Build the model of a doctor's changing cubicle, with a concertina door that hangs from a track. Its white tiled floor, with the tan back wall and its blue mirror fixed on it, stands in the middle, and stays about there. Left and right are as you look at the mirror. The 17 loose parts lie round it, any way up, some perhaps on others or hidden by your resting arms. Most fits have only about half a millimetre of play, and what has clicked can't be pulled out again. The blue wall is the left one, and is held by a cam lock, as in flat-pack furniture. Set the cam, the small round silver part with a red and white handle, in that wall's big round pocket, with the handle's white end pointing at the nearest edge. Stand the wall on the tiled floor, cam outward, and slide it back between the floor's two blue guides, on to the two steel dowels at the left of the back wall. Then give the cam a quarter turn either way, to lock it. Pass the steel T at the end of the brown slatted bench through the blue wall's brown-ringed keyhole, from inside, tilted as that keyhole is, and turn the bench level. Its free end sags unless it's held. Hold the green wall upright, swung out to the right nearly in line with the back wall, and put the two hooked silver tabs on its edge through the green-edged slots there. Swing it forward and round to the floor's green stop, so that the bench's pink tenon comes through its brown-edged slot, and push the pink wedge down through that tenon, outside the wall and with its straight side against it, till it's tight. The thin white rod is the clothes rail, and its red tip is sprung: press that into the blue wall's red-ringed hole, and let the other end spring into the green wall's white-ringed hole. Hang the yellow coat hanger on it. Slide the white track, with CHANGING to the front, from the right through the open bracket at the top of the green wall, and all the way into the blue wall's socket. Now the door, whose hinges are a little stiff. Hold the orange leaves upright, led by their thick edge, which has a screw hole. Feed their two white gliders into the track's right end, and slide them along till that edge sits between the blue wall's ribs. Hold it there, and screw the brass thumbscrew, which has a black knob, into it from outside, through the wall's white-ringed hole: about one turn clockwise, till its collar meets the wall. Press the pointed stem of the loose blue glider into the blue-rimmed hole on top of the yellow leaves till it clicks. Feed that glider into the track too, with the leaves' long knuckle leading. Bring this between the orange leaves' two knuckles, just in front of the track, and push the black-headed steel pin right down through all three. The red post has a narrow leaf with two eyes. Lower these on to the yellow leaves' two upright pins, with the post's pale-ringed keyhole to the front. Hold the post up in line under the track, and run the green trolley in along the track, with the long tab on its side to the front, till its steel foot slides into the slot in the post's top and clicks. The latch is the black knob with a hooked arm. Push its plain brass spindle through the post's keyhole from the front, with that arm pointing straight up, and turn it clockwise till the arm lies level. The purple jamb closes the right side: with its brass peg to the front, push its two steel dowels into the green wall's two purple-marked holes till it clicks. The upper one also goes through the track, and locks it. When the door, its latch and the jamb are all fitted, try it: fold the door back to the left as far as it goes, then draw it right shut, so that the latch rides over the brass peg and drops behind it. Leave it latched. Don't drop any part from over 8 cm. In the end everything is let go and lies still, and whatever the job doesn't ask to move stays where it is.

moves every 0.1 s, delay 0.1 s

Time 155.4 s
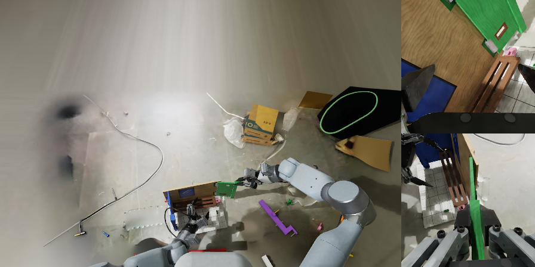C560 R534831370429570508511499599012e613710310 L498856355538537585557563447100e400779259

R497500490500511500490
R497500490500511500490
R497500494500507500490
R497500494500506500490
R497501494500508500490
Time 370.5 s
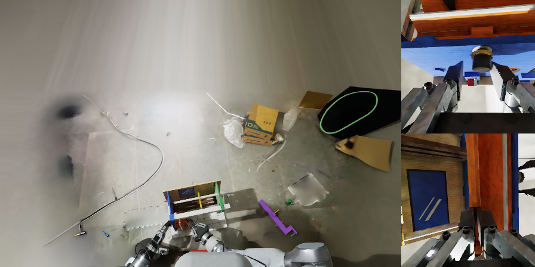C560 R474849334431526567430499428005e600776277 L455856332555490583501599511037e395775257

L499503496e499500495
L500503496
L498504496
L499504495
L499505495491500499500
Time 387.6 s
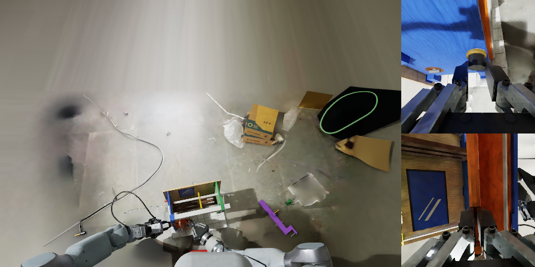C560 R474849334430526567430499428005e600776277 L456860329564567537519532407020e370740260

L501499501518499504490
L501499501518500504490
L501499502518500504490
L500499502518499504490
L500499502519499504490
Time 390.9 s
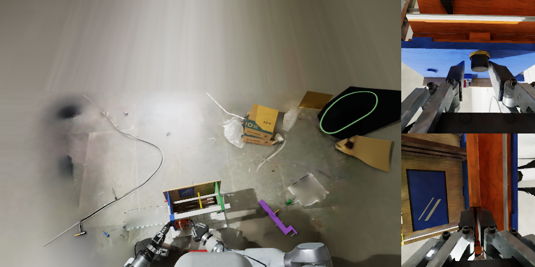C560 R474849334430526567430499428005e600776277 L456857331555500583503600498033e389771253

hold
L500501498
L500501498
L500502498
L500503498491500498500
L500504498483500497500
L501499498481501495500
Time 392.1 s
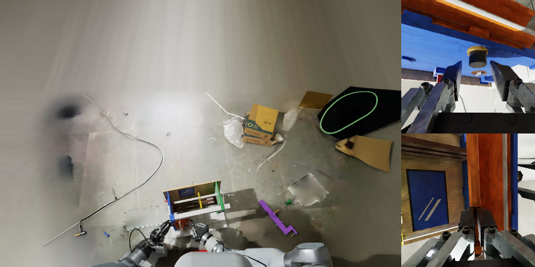C560 R474849334430526567430499428005e600776277 L455859331557533575511588453036e376754255

L504499498481501495500
L503499498481501495500
L504496499482501495500
L503498499482501495500
L503498499482500495500
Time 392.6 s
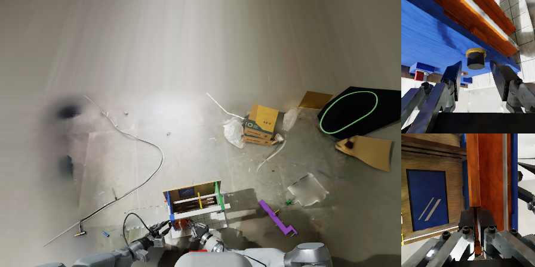C560 R474849334430526567430499428005e600776277 L456860330561553560517565426036e371744257

L501499499482500496500
L502498499481501495500
L501498500482501495500
L500498501490501498493
L498500501498500500493
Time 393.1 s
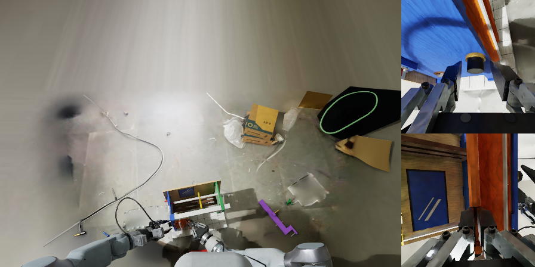C560 R474849334430526567430499428005e600776277 L457859330565564542520539410035e370740259

L498502498499500500494
L499502497
L499502498
L499502498
L499502498
L499501498500500500470
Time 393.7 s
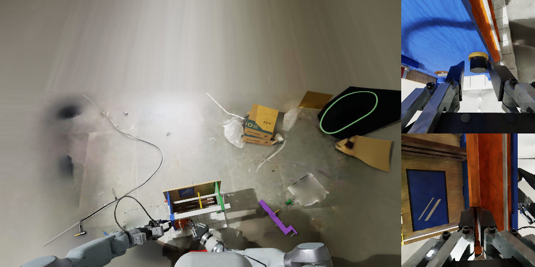C560 R474849334430526567430499428005e600776277 L456860330565564542520538410030e370739259

L500501498500500500470
L500500500500500500480
L499500500500500500480
L499500500500500500480
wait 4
L500500501508500502490
L501499501516500504490
L501499501519499504490
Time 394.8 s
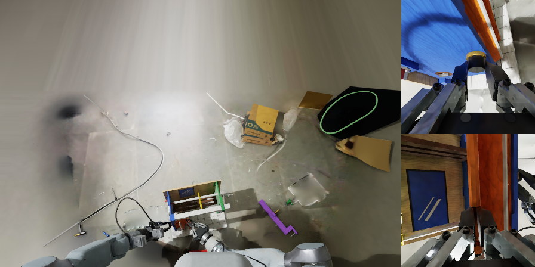C560 R474849334430526567430499428005e600776277 L456860329563561548518549415020e370741258

L501499502519499504490
L500499502519499504490
L500499502519499504490
L500498502519499504490
L500498502519499504490
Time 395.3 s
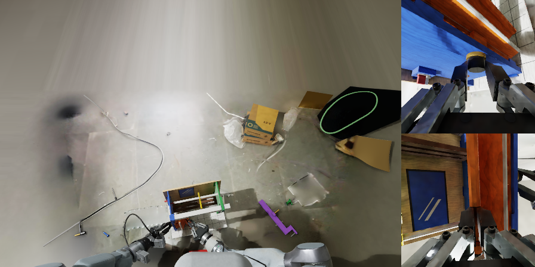C560 R474849334430526567430499428005e600776277 L456859330559545567514576437021e373747256

L500498503519499504490
L500498503519499504490
L500498503520499504490
L500497503520499504490
L499497503520499504490
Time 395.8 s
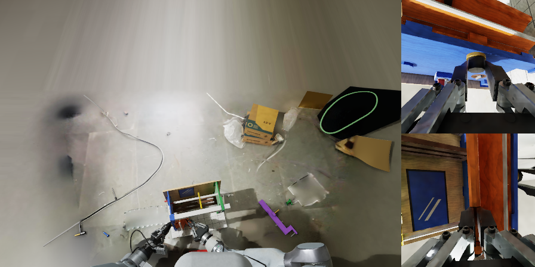C560 R474849334430526567430499428005e600776277 L456859330557523579508594466021e380759254

L499496503520499504490
L499496503520499504490
L499496504520499504490
L499496504513499503490
L499497504505499501490
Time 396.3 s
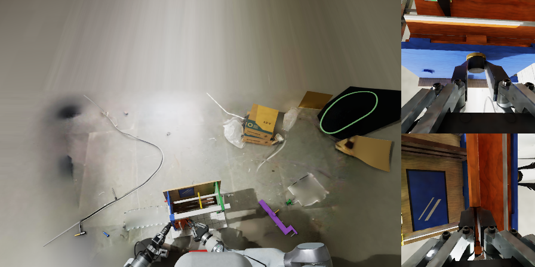C560 R474849334430526567430499428005e600776277 L456858329556502583502600496021e388770253

L500496504
L500496504
L500496504
L500496504
L500496504
L500496504
L500496504
L500496504
L500496504
L500496504
L500496504
R501500500500500500514 L500496504501499500520
R501501500500501500510 L500496504501499500520
R501501501500501500518 L500496503501500499517
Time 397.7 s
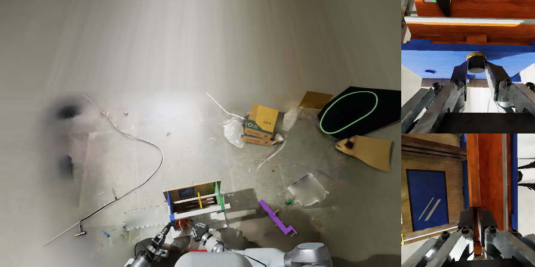C560 R474849334431526567430499428013e600776277 L456857331555501584502600498034e389771253

R501501500500500500512 L501501498500501500505
R502501499500500499508 L501503497
L501503497
L501503496
L501503496
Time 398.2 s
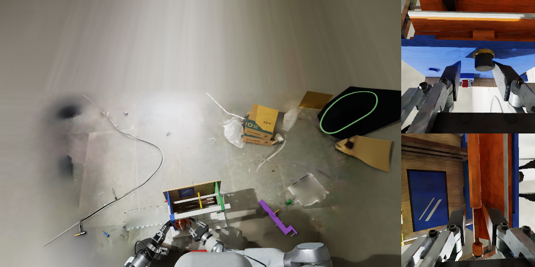C560 R474849334431526567430499429024e600776277 L456856332555500583503600498039e389771253

L501503496
L501503496
L501503496
L501503497
L501502498
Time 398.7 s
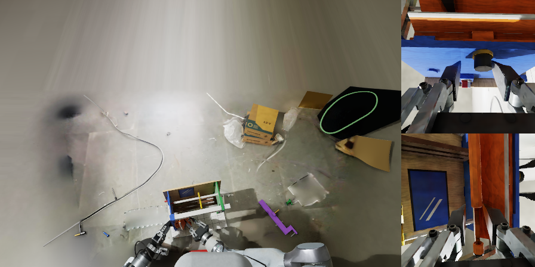C560 R474849334431526568430500429024e601775277 L456857331555500583502600498039e389770253

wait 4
R509496491 L493501488
R519493482 L486500477
R524493476 L482501471
R522491475 L482501471
R527496484498498498500 L478505482494500503500
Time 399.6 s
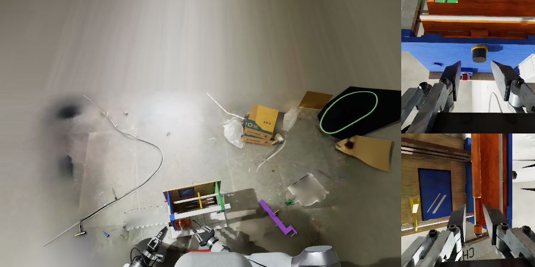C560 R483847326431526568430501429024e608771274 L450857322555500583503600498039e386768250

R532502492497496495500 L472509493488501505500e477474492
R525503500498497495500 L479502501491501503500e482479494
R524502500498498495500 L482500504493500503500
R528503496498497494500 L482504502490501504500
R532504497498498494500 L477504503490501505500
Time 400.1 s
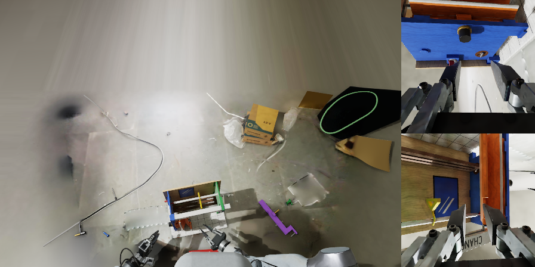C560 R498849323431536563434504425024e618762272 L438861320556521580493598480039e378758248

R531504496498498494500 L479503504490501505500
R532505495498498494500 L481503502489501505500
R535506496498498493500 L479502503490501505500
R534506495498499493500 L480502503490501505500
R534505494499499494500 L480503503489501505500
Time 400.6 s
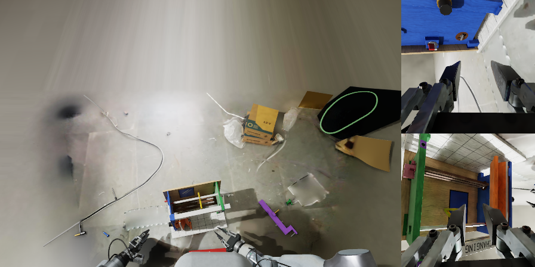C560 R515852320434546559437509423024e628751268 L427865320554542573482591462039e371745249

R534506492499499494500 L480503503489501505500
R535507493499499493500 L480502504490501505510
R534506493499499494500 L481502504490501504510
R534506493499499494500 L481502504491501504508
R523504495499499496500 L488500504494501503500
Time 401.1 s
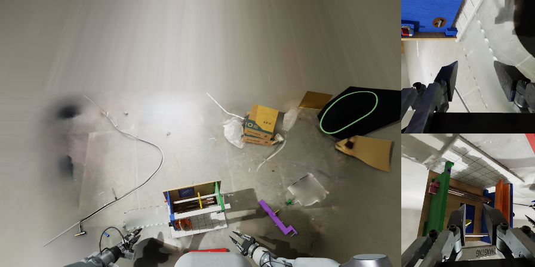C560 R533855315439555557440514421024e634742264 L416868321550560562472579446048e367735251

R522504495499499496500 L488500504494500503500
R528505493499499495500 L484502503492500504500
R537507492499500493500 L479501504491501506500
R524505495499500495500 L486499505494501504500
R523505495499499495500 L488499506494500503500
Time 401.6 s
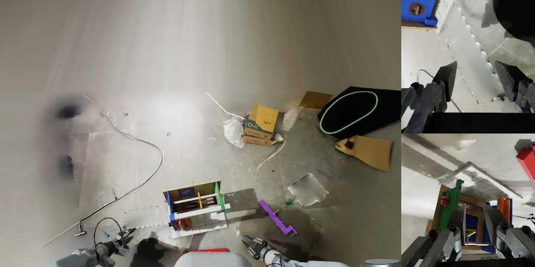C560 R546858312444562555442518421024e637735260 L407869321545572553465569436049e366730251

R529505494499499495500 L485502503492500504500
R537507492499500493500 L480500505491500505500
R525506495500500495500 L487499505494500503500
R524505495500500496526 L487499506495501504500
R530506494499499495526 L482502502492501505500
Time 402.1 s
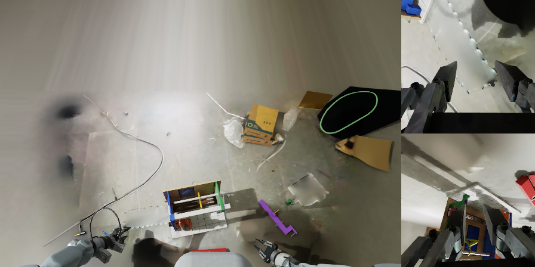C560 R559860308448566554444522420031e640729256 L401871321539582541459555427049e365727252

R538508491499500493518 L478500505491500506500
R525505495500500495500 L484499506495500504500
R525506495499500495500 L486499506495500504500
R531507493499499494500 L482502501491500505500
R539508491499500492500 L480500505491500506500
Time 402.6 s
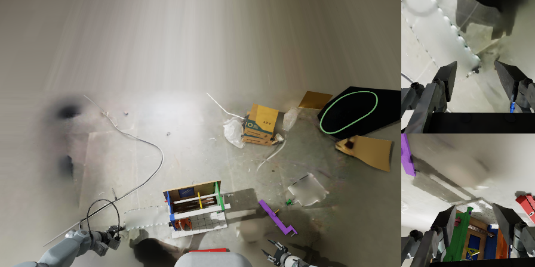C560 R574863304455572552447526419049e641725253 L391873320531591527454539420049e365727254

R526506494499500495500 L487499507495500504500
R524505494499500496500 L487499505495500503500
R530506492499499494500 L483501501492500505500
R538508490498499493500 L479501504491500506500
R526506493498500495500 L488499506495500504500
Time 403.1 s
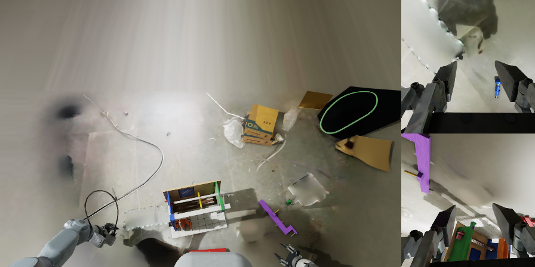C560 R589866300462578550451529418049e642720250 L383874320522597513450523416049e366729257

R526505494499500495500 L487499505495500504500
R531506493499500494500 L482501502492500505500
R539507491498500493500 L480501505491500506500
R526505493499500495500 L486499505494500504500
R526505493499499495500 L486499504495499504500
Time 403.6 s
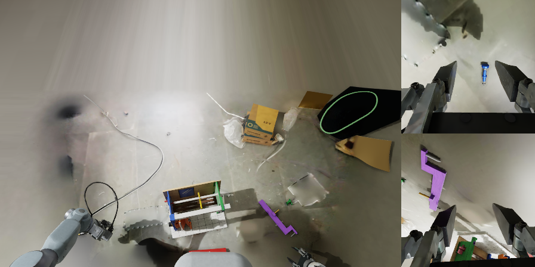C560 R603868297470582549453532418049e642717248 L376875321513599501449508415049e368733261

R531506491498499494500 L482500501492499506500
R539507491498500492500 L480500503491500506500
R526505493499500495500 L488500505495500503500
R525504493499499495500 L493500503
R532504492498499493500 L498499500
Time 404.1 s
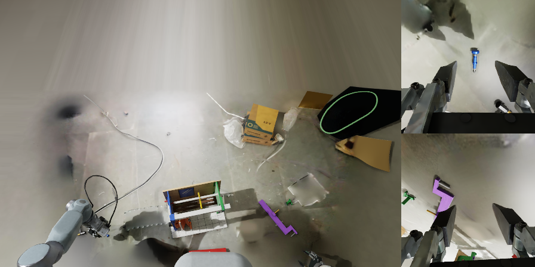C560 R616870293477585547458534416049e643716247 L369875322505599491449495414049e370736266

R539505491498500492500
R526504493498500495500
R526504493498500495500
R532504492498499494500
R540504490498499492500
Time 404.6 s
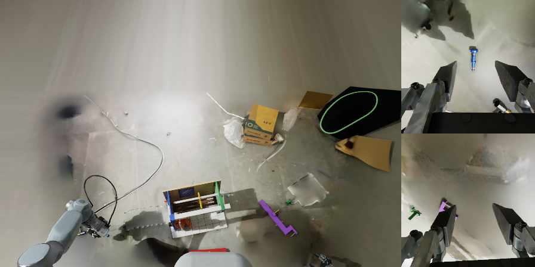C560 R631872289486589544462536415049e643714246 L369875322505599490449495414049e370736266

R528503493498500494500
R526503493498500495500
R531503492497499494500
R539503491497499492500
R527502494498500495500
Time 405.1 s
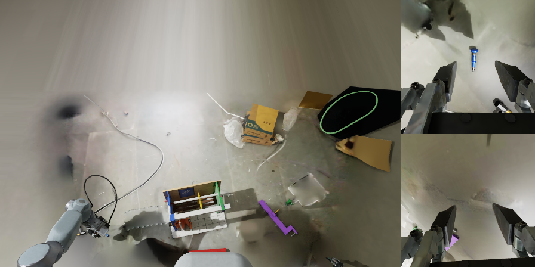C560 R647874285496592540467536413049e643714246 L369875322506599490449495414049e370736266

R526502493498499495500
R532502491497499493500
R538502490497499492500
R526501494498499495500
R526501493497499495500
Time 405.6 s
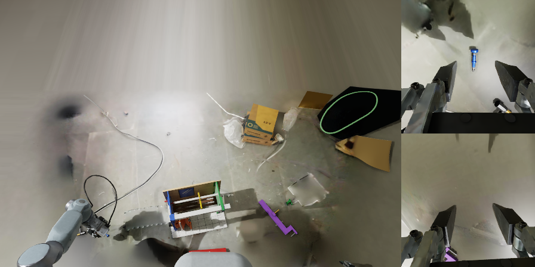C560 R661874281505593536472536411049e643714246 L369875322506599490449495414049e370736266

R531501492497499493500
R539501492497499491500 Le500497505
R525501493497500495500 Le500497505
R525501493497500495500
R531500493497499493500
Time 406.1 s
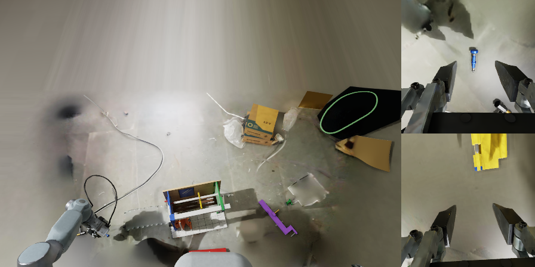C560 R675874277514594531477534409049e643715246 L369875321506599490449494414049e370735267

R536500491497499492500
R526500493497499494500
R521500494497499495500
R519500496498499496500e499504509
R519500496498500496500e499504510
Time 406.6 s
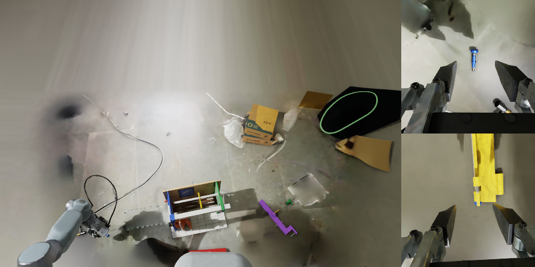C560 R688874273523594526482531407049e643716248 L369875322506599490449495414049e370735267

R516499498498500496500
R512499500499499497500
R509500499
R509500499499500498500
R509500498
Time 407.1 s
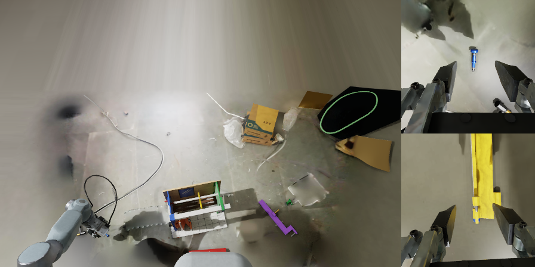C560 R694874272527593525484530406049e642717250 L369875322506599490449495414049e370735267

R507501499499500498500
R508500498
R505501498
R503500499e499501507
Re499501507
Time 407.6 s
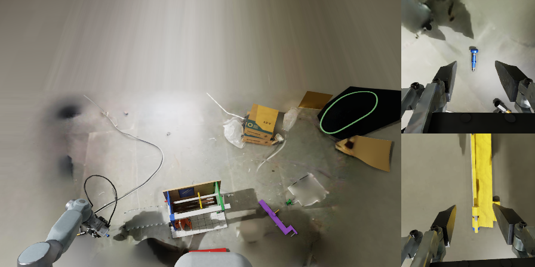C560 R697874271529593523484529406049e642718251 L369875322506599490449495414049e370735267

R499500503
R499501502
R499501502
R499501502
hold
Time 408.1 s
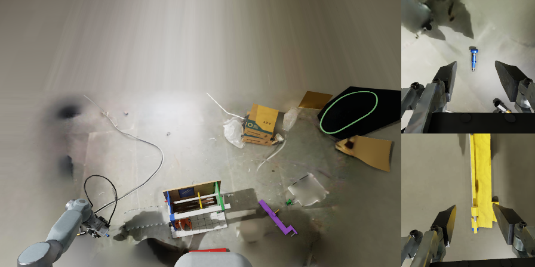C560 R697874271529593523485529405049e642720253 L369875322506599490449495414049e370735267

hold
R503511503500500500476
R507520504499500500476
R506516501499500500482
R509511499499500499495
R509512500
